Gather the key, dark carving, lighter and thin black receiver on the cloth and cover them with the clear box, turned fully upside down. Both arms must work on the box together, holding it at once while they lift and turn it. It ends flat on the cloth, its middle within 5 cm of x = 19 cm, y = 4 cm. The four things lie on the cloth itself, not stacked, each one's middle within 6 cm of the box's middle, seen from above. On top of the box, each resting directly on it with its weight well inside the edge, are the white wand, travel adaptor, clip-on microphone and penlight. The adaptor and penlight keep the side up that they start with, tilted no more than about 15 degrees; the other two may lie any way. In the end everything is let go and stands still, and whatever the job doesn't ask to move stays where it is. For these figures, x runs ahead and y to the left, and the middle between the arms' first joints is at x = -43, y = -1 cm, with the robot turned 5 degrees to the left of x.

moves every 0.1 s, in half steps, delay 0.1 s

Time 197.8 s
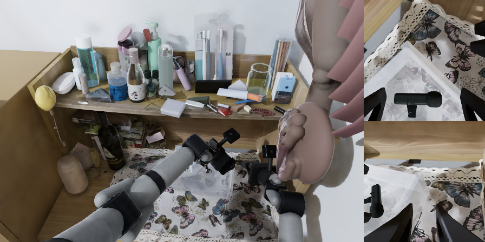C541 R565670384477545586597518516025e560656260 L545668388559572536551501414078e467616303

L475482459510498481500
L478512469504498491500
L487516489
L499504498
L503498498
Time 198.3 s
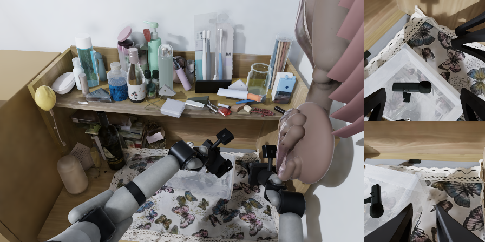C541 R565670384477545586597518516025e560656260 L541664383565564540552500415078e455623299

L503498498
hold
L503500496
hold
hold
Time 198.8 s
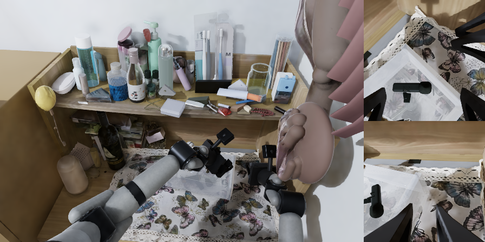C541 R565670384477545586597518516025e560656260 L541664383565564541553500415078e455623299

hold
hold
hold
hold
hold
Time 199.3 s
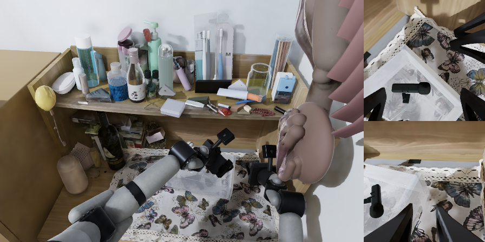C541 R565670384477545586597518516025e560656260 L542664382565564540552500415078e455623299

hold
hold
hold
hold
hold
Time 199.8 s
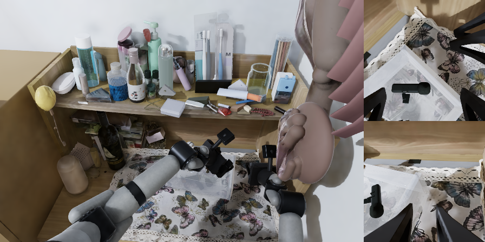C541 R565670384477545586597518516025e560656260 L542664382565564540552500415078e455623299

hold
hold
hold
hold
hold
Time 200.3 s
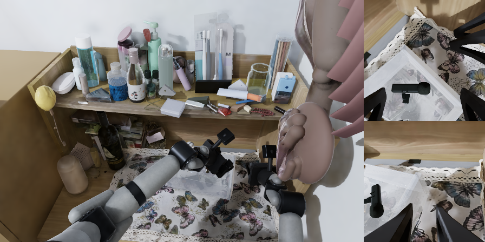C541 R565670384477545586597518516025e560656260 L542664382565564540552500415078e455623299

done
